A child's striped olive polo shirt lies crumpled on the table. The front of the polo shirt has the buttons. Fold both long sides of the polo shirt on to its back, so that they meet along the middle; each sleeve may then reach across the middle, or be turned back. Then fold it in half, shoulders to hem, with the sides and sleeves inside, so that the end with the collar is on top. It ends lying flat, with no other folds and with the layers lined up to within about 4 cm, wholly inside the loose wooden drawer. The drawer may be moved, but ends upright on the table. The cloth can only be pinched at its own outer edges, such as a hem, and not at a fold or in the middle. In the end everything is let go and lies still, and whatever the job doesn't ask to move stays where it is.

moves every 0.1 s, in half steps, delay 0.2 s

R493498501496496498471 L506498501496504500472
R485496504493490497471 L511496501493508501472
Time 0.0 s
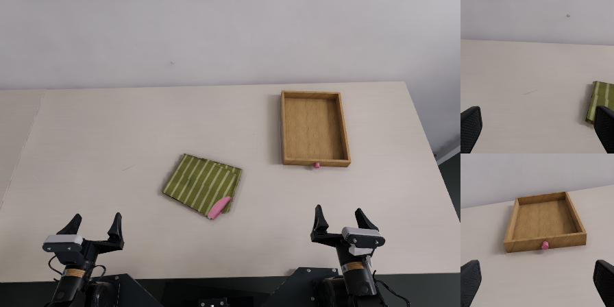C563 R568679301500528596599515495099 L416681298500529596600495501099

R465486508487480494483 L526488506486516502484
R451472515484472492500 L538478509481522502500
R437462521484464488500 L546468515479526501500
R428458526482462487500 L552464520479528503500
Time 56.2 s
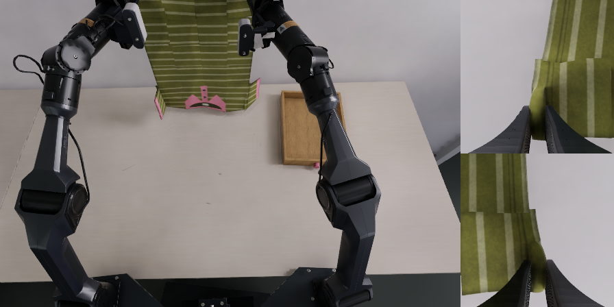C563 R512601402456498590502400499012 L448600401536506593502600492012

hold
hold
hold
hold
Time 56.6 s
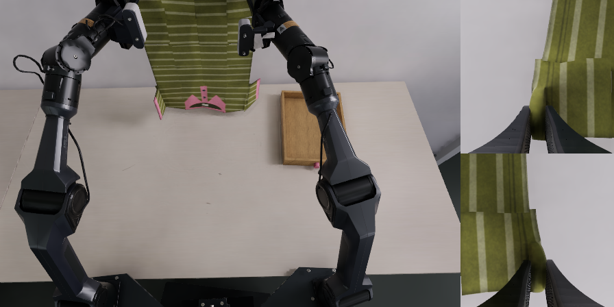C563 R512602402456498590502400499012 L448600401536506593502600492012

hold
hold
hold
hold
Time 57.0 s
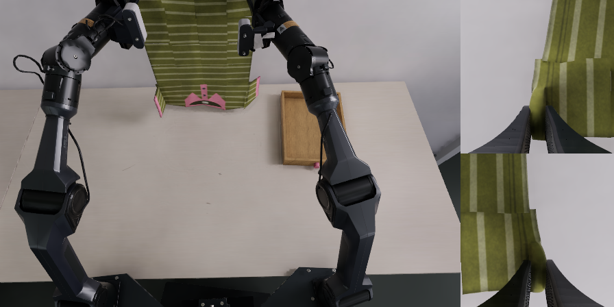C563 R512602402456498590502400499012 L448600401536506593502600492012

hold
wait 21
R500512491492498498490 L500510491492502503490
R500522482485496495490 L500522485487504505490
R499540464471494491490 L501540465472510509490
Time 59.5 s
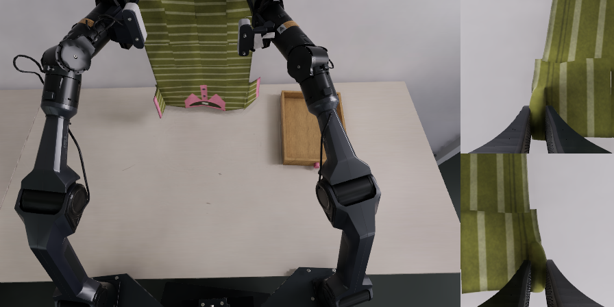C563 R512602402456499590502400499012 L448600401536507593502600492012

R500548447464492488490 L497546446464514512490
R502546435459492488490 L495542431461512513490
R500542429461494488490 L495538427464510512490
R501542436467496491490 L495538436471506511490
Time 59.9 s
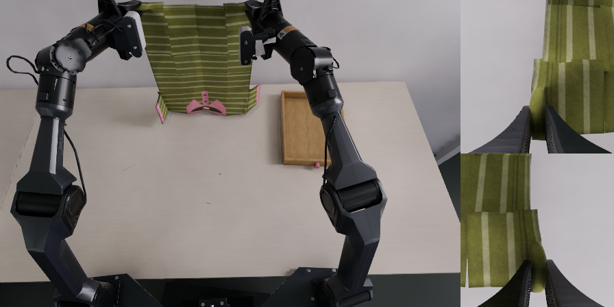C563 R511608397453515587496401515012 L449607396541522588497597477012

R500542447475498493490 L494540446476504509490
R500544453478498494490 L493542453479502508490
R501546456479500492490 L493542455481502507490
R502546444477500493490 L492542441479500508490
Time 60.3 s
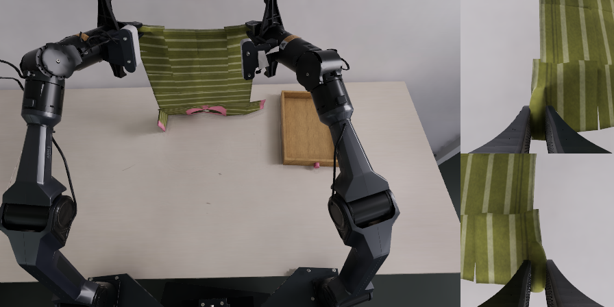C563 R511614387452532582491405531012 L449613386544538582491592462012

R503546428475500493490 L492542428476500509490
R502538430478500494490 L493534430479500508490
R501536428478502494490 L495534427479500508490
R502538424478502494490 L496536423479498508490
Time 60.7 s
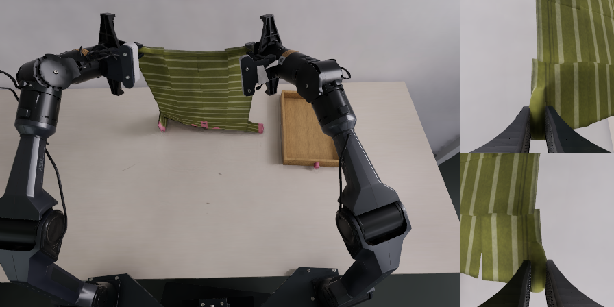C563 R511622378454544577488411543012 L448620378543548576488587451012

R503544418475502493490 L500542416477498507490
R504532440480502495490 L501530436482500505490
R503538442482502496490 L500534438484500506490
R502548439482504496490 L499544436483498508490
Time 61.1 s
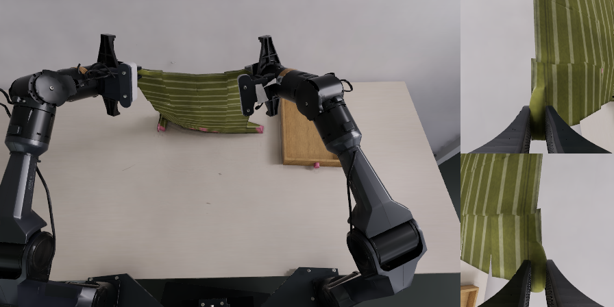C563 R511627366456554572486417554012 L447626366541558571486580442012

R504558429481504493490 L499556427481498509490
R504542449487502494490 L500540447486498507490
R503544451486502496490 L500540449487498505490
R503550446486502496490 L498548444487498505490
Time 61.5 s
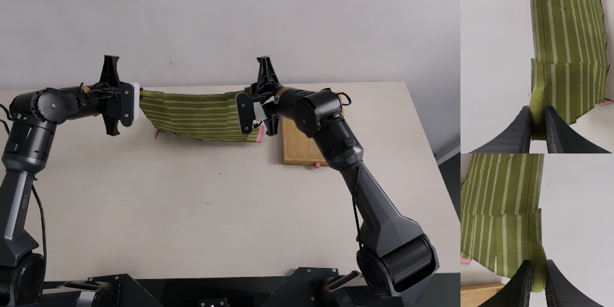C563 R511634356458562567485423562012 L448633356539565565485575435012

R506562436485504495490 L497560435486498507490
R503544455491502496490 L497540454491498505490
R502544457490502498490 L498540457491496505490
R502548453490502498490 L498546453491496505490
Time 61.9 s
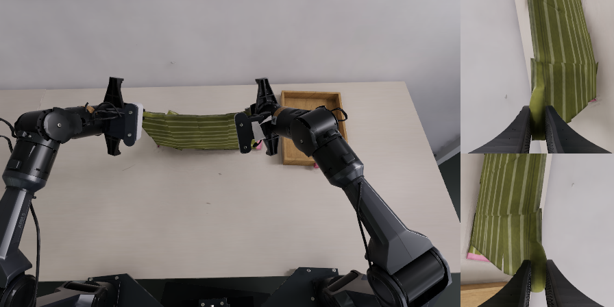C563 R511642347461568561483429568012 L448641347537571560484569429012

R502560444488504497490 L498558442489496506490
R502544459493502497490 L497542459493498506490
R500546462493504497490 L498544462493496506490
R499554460492504498490 L497552459493496506490
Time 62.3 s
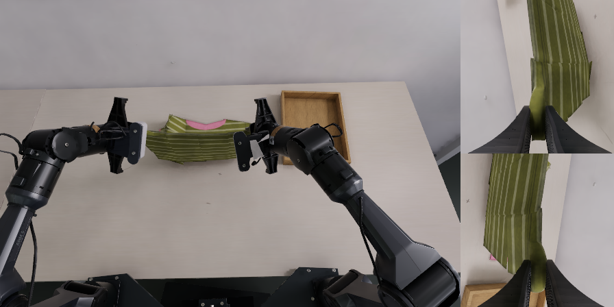C563 R512651339463573557483434573012 L448649339535575556484564425012

R502566453490504498490 L498564453490496507490
R500572449490504498490 L497570450490496507490
R500574449491504496490 L497572450492496507490
R501572452491504496490 L499570451493496506490
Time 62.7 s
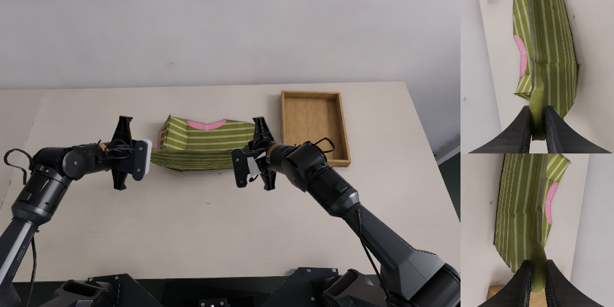C563 R512660332466577554484439578012 L448658332533579552484559421012

R501574452491504496490 L499570451493496506490
R501574450493504497490 L499570451493496506490
R501574450493504497490 L499570451495496506490
R500572447493504497490 L500570449495496506490
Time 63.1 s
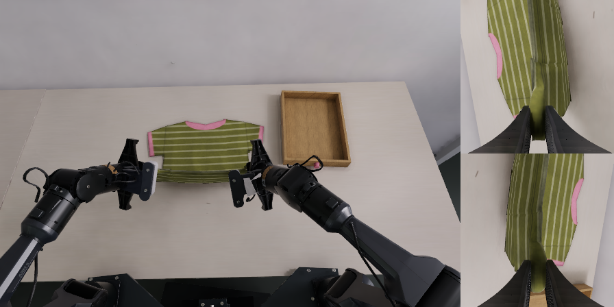C563 R511672323469581549484444582012 L448671323530582549485554417012

R499570446493504497490 L498568448495496506490
R499570445493504497490 L499568446496498505490
R500570443491504496490 L499566445496498505490
R499568440491502496490 L502564444494498504490
